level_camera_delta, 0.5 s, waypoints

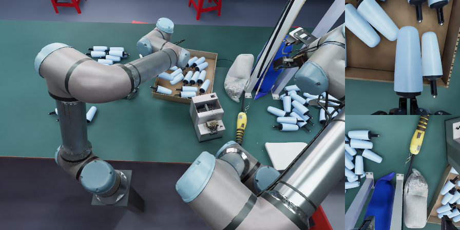R 435 559 531, 2 88 48, -100 1 2, 88. L -96 852 780, -22 97 2, -10 0 -100, 10. Camera 988, 0 86 50, 100 0 0

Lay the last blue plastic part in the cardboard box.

L499552493502501505490
